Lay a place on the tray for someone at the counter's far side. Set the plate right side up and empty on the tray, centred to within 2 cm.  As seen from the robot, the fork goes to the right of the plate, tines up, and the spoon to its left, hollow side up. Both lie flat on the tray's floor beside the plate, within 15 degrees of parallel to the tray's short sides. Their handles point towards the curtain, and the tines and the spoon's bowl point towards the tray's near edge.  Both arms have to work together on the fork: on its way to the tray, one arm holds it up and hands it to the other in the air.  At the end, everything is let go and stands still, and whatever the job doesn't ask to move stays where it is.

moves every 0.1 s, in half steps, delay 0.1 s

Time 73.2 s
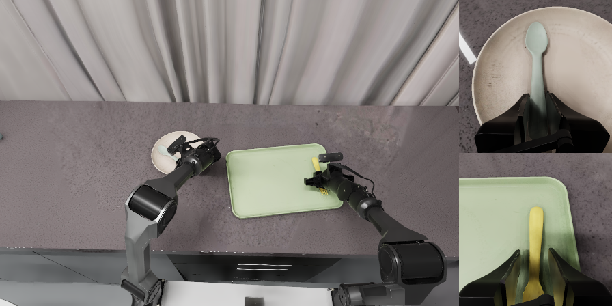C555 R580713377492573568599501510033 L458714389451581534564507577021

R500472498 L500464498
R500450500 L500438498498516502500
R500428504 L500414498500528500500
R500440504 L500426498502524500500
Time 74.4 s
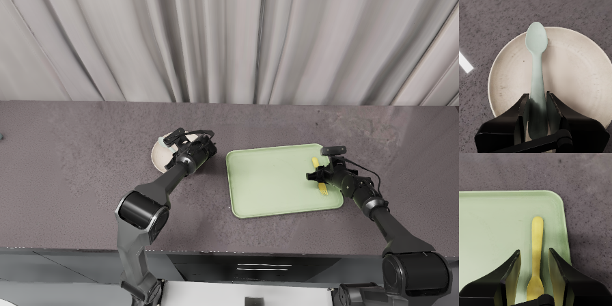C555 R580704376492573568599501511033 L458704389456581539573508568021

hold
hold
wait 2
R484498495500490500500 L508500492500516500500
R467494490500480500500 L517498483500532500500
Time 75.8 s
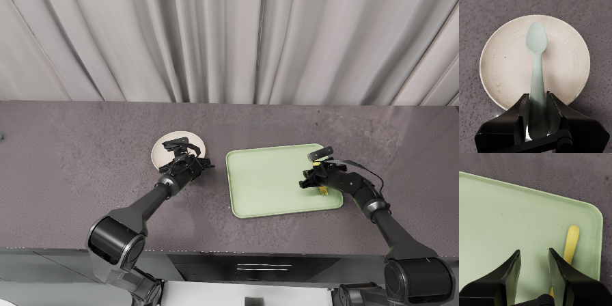C555 R567700372471572563590499543034 L463701380480581555597508523021

R441498475496466504500 L543506482502554494500
R441496475494466506500 L545506481502554494500
R438498473494464506500 L545504483502554492500
R436500472492464506500 L547502483501554490500
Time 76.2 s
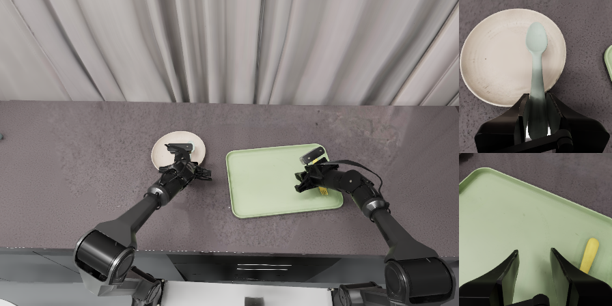C555 R558698370460572557580497560037 L468702374499583556599508490021

R434504472492464506500 L549500483503554488500
R434504472490464507500 L549498485505554488500
R436504470490464507500 L549496487505552488500
R434504468488464507500 L550494491505550486500
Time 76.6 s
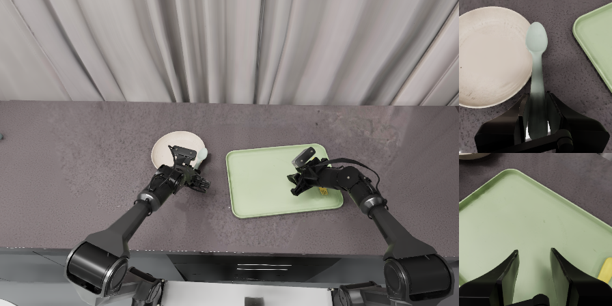C555 R551697367451572549568496573037 L472702368517584551591507459021

R434504468488464509500 L548494491505548486500
R434504466488464509500 L545494489505548486500
R432502466488462509505 L543494490503546486500
R432500464488462509505 L541494490503544486500
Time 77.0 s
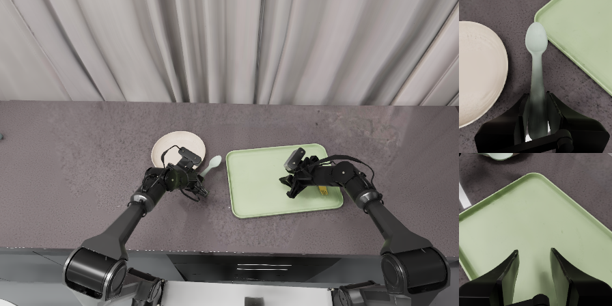C555 R544696365445573541555496583038 L477701364532584544576505436021

R432500462486462509500 L541494490501542486500
R432500460486462509500 L544492492501542486500
R432498460486462509500 L544492492499542486500
R434498460486462509500 L546496491497542486500
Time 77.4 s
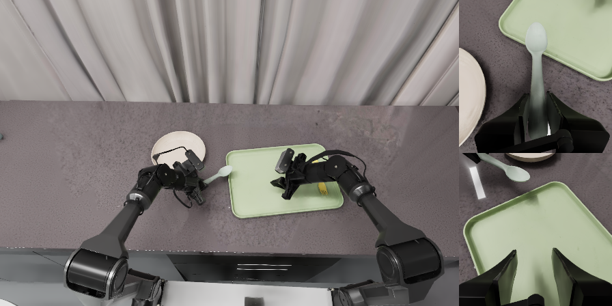C555 R536695363439573530539495592041 L481700359544584533554505416021

R434498458486462509500 L545498489495540484500
R435498456486462509500 L547498487493540484500
R435496454484460507500 L561498489493540484500
R437494451484460507500 L574496490491542484500
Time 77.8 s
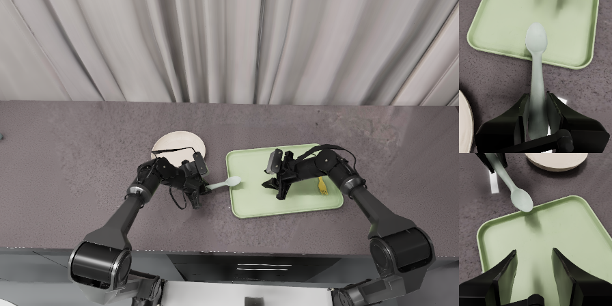C555 R528694361435573519523495597041 L484700355551584518528504404021

R453496457484470507500 L564498496491526484500
R464498460486476507500 L568498498491516484500
R470500462486480507500 L568498502491508482500
R470498464486482507500 L570498504491506482500
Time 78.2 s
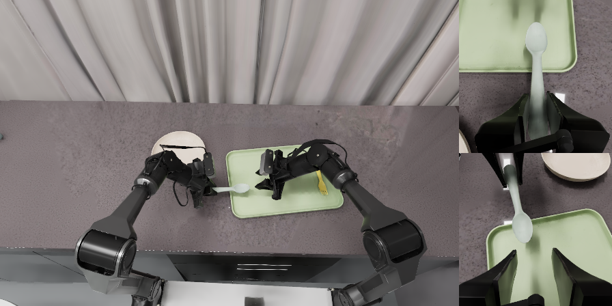C555 R522694359433574510510496599041 L490700353553585507508504400021

R472498464486484509500 L566498502491506484500
R476498463484484509500 L560498503491504484500
R478498463484486509500 L556496503491502484500
R478496463484486509500 L552498501489500485500
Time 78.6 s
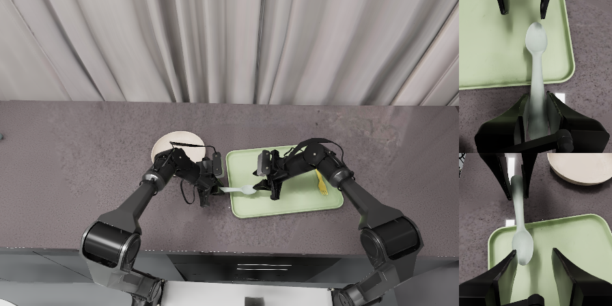C555 R520694359433574507506496600041 L495700354553584504502504400021

R476494463486486509500 L550498501489500485500
R476494463486486509500 L550498499489500485500
R478494465484486509500 L548498499491498484500
R482496465484488507500 L542496500491496484500
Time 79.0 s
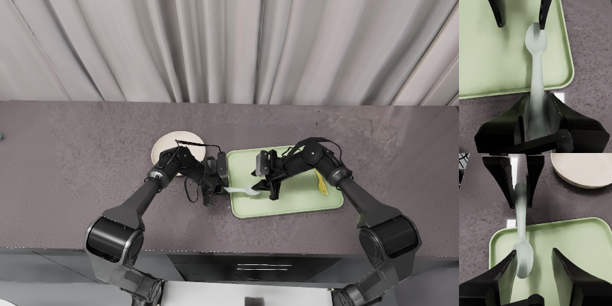C555 R519694359433574506504496600041 L498700354553584502499503400021

R484496465484490507500 L538496502491496484500
R484496465484492507500 L534496502491494484500
R484496467484492509500 L534496502491494484500
R486496471486494509500 L534496500491494484500
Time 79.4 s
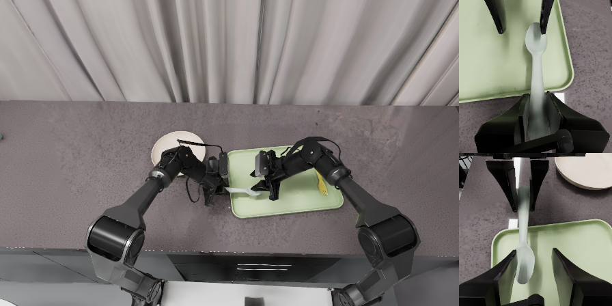C555 R518693357432574502501498600041 L499700354554584502497504400021

R491498480490496507500 L534496500491494484500
R495502488494496502500 L530494500491494486500
R500504492 L524494501493494488500
R500504496 L516492501496496492500
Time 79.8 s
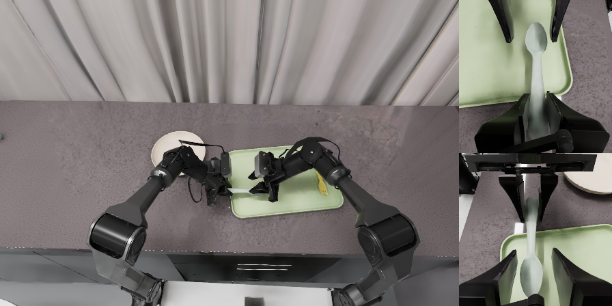C555 R517693355430572498499502600041 L501701353556583499498500400021

L510494501498496494500
L504496502
hold
hold
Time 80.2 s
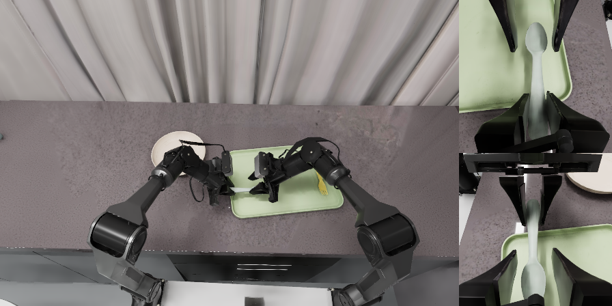C555 R517693355430572498499502600041 L503700353559581499500499400021

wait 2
R490508497
R482514497500498500500
R476516497
R478514503
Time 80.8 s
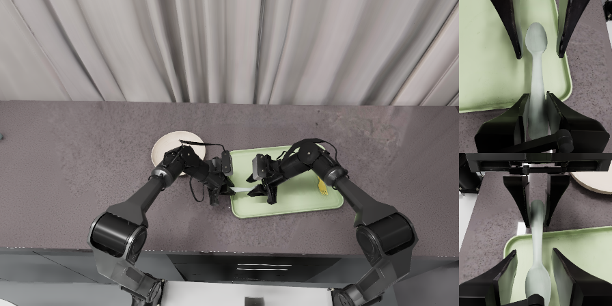C555 R515694353431572495497504600041 L503700353559581499500499400021

R482510507504500502500
R488510507
R490512507
R490512507
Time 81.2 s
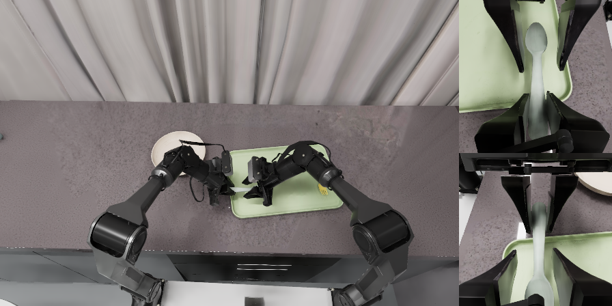C555 R512697352430572494496503600041 L503700353559581499500499400021

R490512509
R494508508502502500495
R498502508502502500495
R498498506502502500492
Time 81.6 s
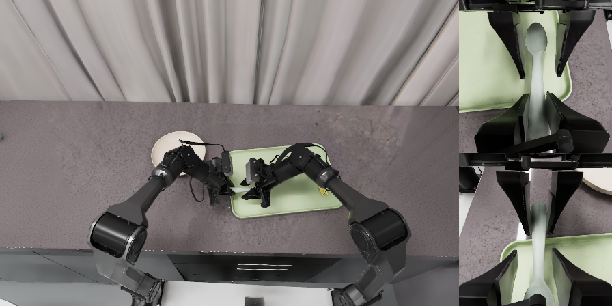C555 R511699353431572494496504600037 L503700353559581499500499400021

R500496506504502500492
R500496506504502500492
R500496508504502500492
R500496506502502500492
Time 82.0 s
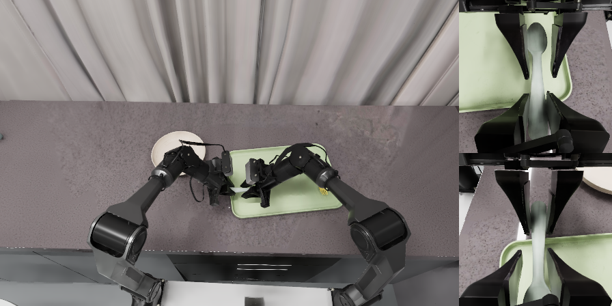C555 R511699353431572495496503600026 L503700353559581499500499400021

R500496504502502500492
R500496504502502500492
R500498502502500500492
R500498500500500500493
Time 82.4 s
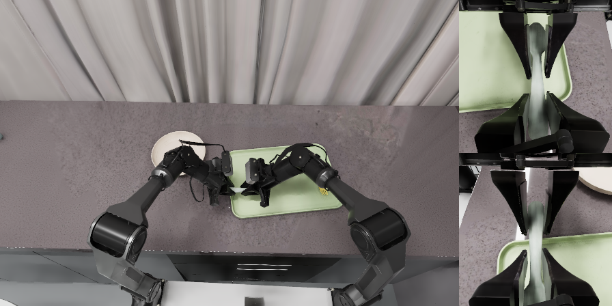C555 R511699354430572496497502600015 L503700353559581499500499400021

R500496498500500500494
R500498498500500500495
R500498498500498500495
R500498498500500500506
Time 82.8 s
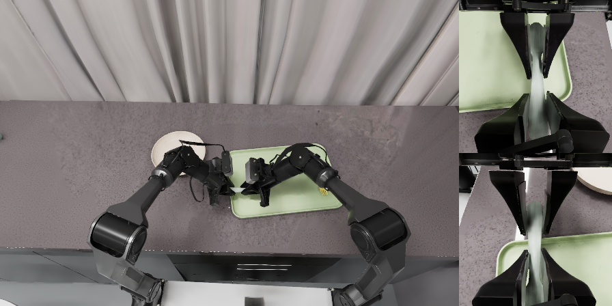C555 R511699354430572496497502600014 L503700353559581499500499400021

hold
hold
hold
L500500500500500500516
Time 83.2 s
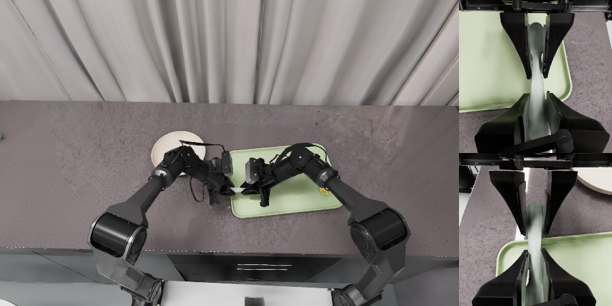C555 R511699354431572496497503600014 L503700353559581499500499400021

L500500500500500500516
L500500500500500500509
hold
hold
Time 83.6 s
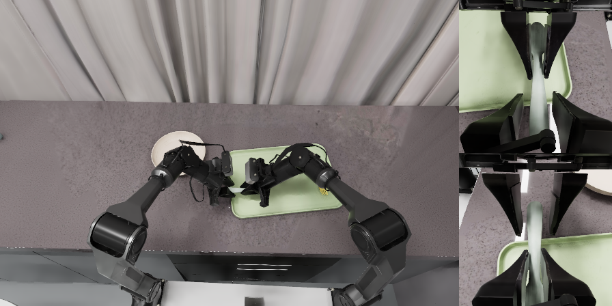C555 R511699353430572496497502600014 L503700353559581499500499400036

hold
R528504504500510500500 L474490501500496500500
R556506507500522500500 L450480501500490500500
R547508515500536500500 L426474502504488506500
R525508525502546500500 L416476503509488512500
R505506524500536502500 L440488497507494512500
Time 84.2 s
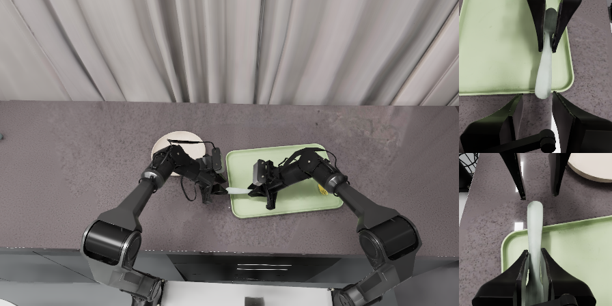C555 R517699353431572503507503600014 L495696355559581505507502400036

R497506526500538502500 L456502500509498518500
R495508526500542502500 L466510506513500523500
R494508528502550500500 L465514510518498529500
R498508534504554500500 L467514514520498531500
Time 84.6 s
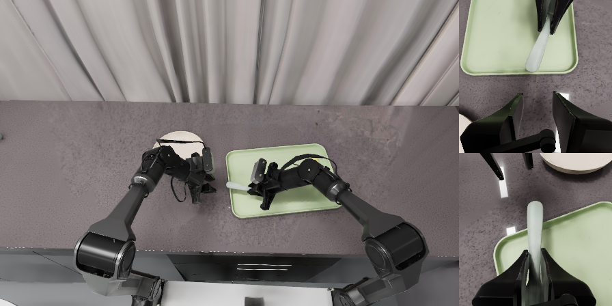C555 R516700355433572517528504596014 L487695355551585512509509401036

R500508536504554498500 L467514520522496531500
R502508540506554498500 L465514522524496531500
R502506542508554498500 L463514524526494531500
R502502544510554497500 L463512526528494530500
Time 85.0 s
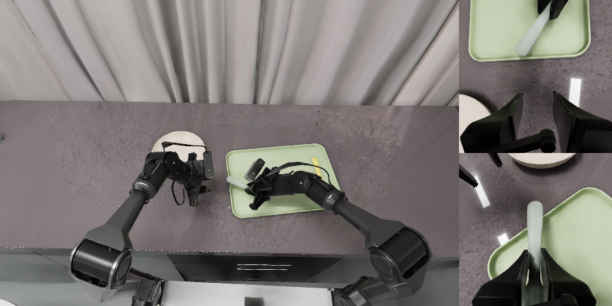C555 R515702357443575534557506582014 L482696356535591523508522403036

R503498546512554499500 L464510530528492530500
R499494550514552499500 L464508532530492532500
R495490552518550501500 L464508534530490532500
R487486553520548503500 L464506536532492532500
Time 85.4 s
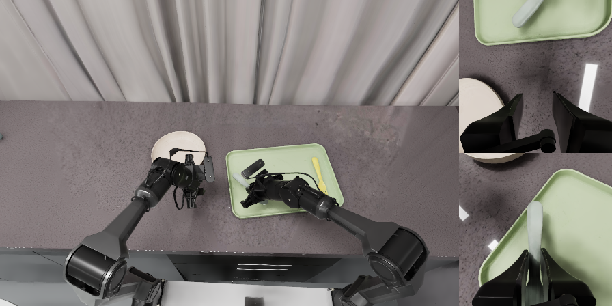C555 R518705360461578548580504560014 L477699358520592535509534406036

R481482549520544503500 L462504538534492530500
R477482545518542503500 L460500540534492530500
R476484541516538501500 L449502549534492528500
R478486539516532499500 L445504553532494526500
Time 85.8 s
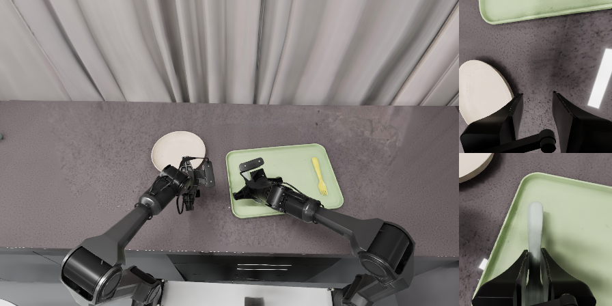C555 R517705364478577560595502532014 L470701360504589546511545411036

R482486535516522497500 L451502549527498523500
R486484533516514497500 L457500547521502517500
R488484531516508495500 L462498542517504513500
R488482529516504495500 L468498540515506511500
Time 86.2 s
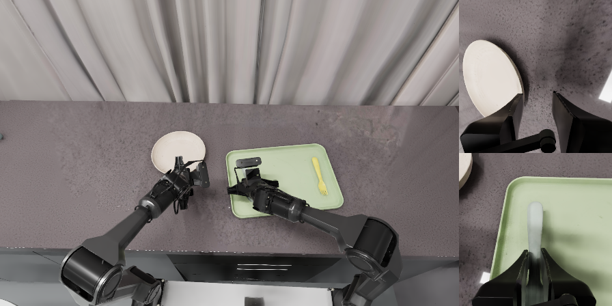C555 R516706366487577563599502517014 L464703364497586552512552415036

R488482529516500493500 L472498536513508511500
R488480529516498493500 L476498533511510511500
R490480529516498493500 L480498533511510511500
R490480529518498493500 L482500531511510511500
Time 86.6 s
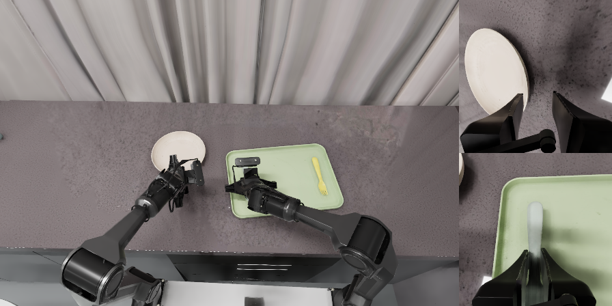C555 R516707366492577563600502509014 L459703366496584553512553416036

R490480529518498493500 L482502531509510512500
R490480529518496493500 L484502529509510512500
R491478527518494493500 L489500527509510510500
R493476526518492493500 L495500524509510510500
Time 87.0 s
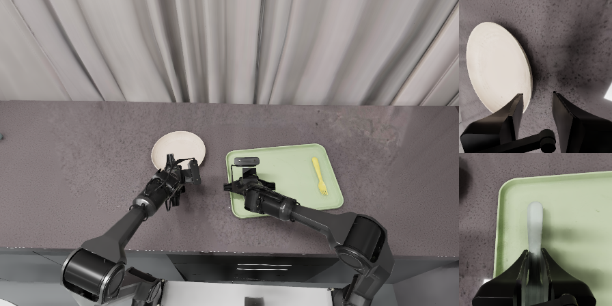C555 R515707367495577563600502505014 L457704367495584554512554417036

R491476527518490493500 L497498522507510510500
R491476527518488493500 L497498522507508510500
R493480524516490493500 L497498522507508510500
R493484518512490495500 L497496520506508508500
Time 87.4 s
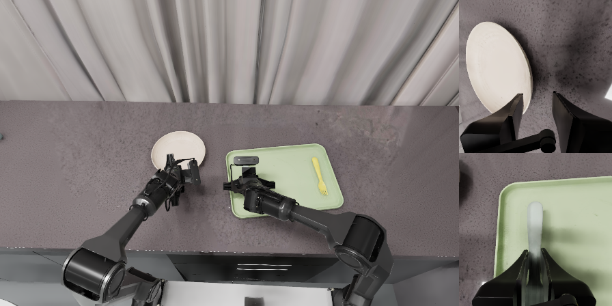C555 R515706368496575566600500506014 L457705368495584555510555417036

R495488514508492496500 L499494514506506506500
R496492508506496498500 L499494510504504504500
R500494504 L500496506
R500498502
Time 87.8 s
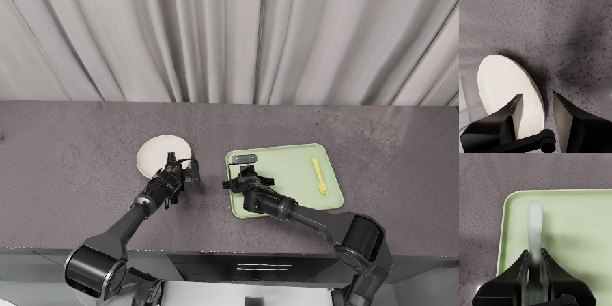C555 R514704370494572569600499509014 L457704370494582557506557418036

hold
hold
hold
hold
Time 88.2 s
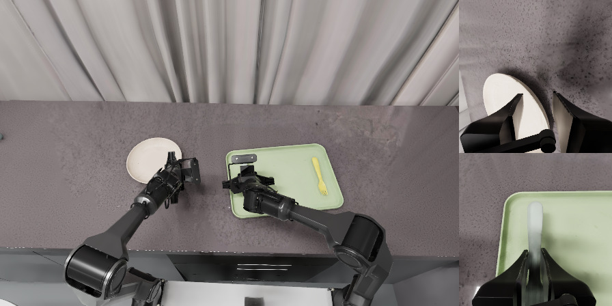C555 R514704370495572569600498510014 L457704370494582557506557418036

L485500491500486500500
L471500482500474500500
L461500476500468500500
L462502472498470500500
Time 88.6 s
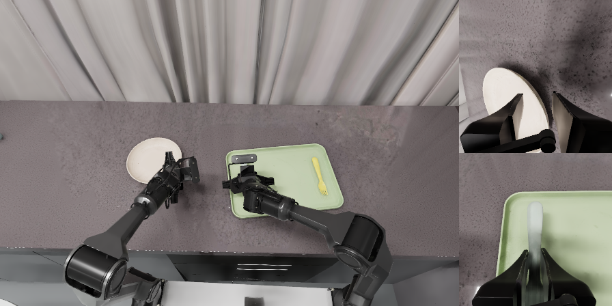C555 R514704370494572569600499509014 L454704370489581557514558420036

L466502472498474500500
L477504477498482502500
L479504479496486502500
L479504479496486502500
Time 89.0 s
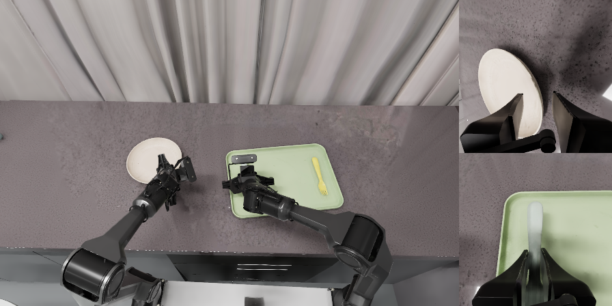C555 R514704370494572569600499509014 L451703368484581556523558422036

L477504477496486504500
L475502477496484504500
L473504477496484504500
L477504479496488504500
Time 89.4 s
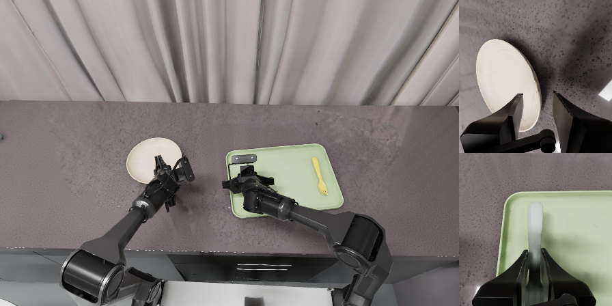C555 R514704370494572569600499509014 L448703366480581554530558424036

L483504483498492504500
L485504485496494504500
L487504487496496504500
L489504487496498504500
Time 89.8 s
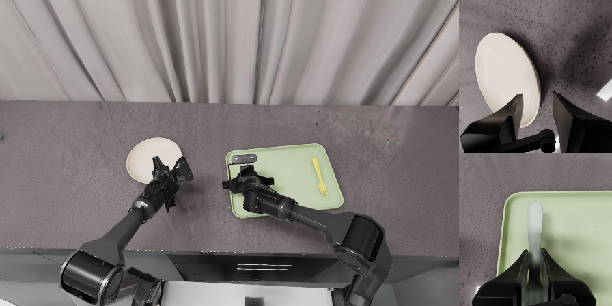C555 R514704370494572569600499509014 L447703366479581554531558425036

L489504487496498504500
L491504488
L494502492
L498500496
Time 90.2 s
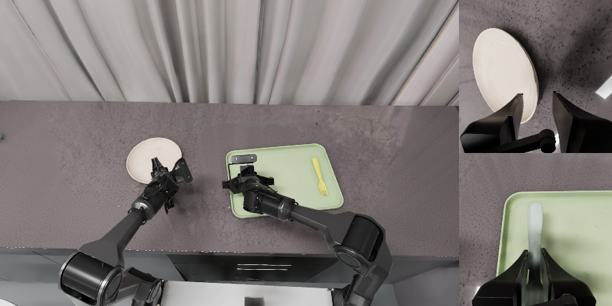C555 R514704370494572569600499509014 L446704364477582553531558424036

hold
hold
hold
R500518500500500500490 L493520512
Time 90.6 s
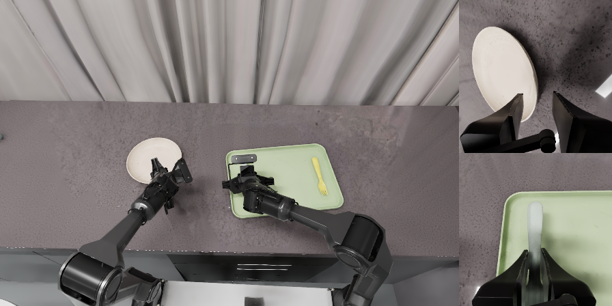C555 R514704370494572569600499509014 L446704364477582553531557424036

R498538498 L487540525
R498546498 L486548531500500500491
R498546496 L488546531500500500491
R498534498 L493534524502500498492
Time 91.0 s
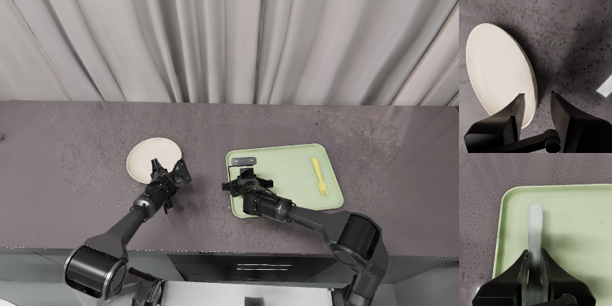C555 R514709370495572569600499508014 L444709367476582552530558424030

R500526498 L495524520
R502516498500496498521 L497516514500500498474
R504510498500498498521 L498510508500498498476
R504508498500498498515 L498506506500498498490
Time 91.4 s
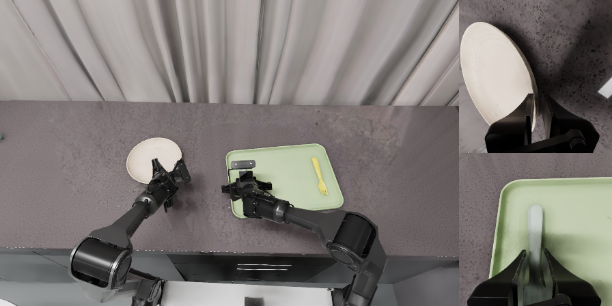C555 R514712370494572569600500509026 L443712369476581553530558424008

R504506498 L500504504
R504508498 L500504504
R506508498 L500504504
R504506498 L500504504
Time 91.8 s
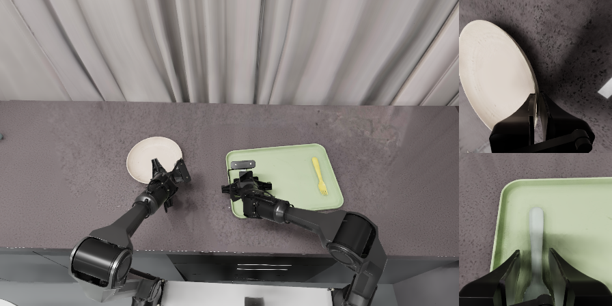C555 R514712370494572569600499509033 L443712370476581553531558425005

R504490500 L500486504
R502472500 L500468502
R502450500 L500438500
R500428500 L500410500
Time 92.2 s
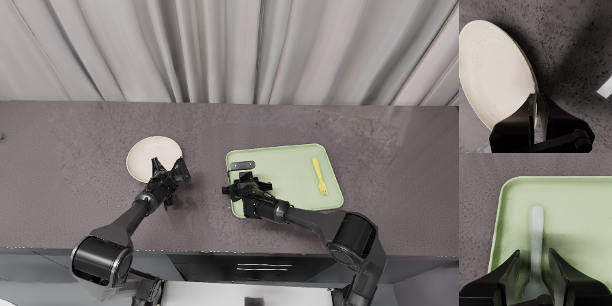C555 R513711370494573568599498511033 L443710370476582551531557424005

R502438500 L500424500
R502462500 L500452498
R502480498 L500476498
R500486498 L500482500
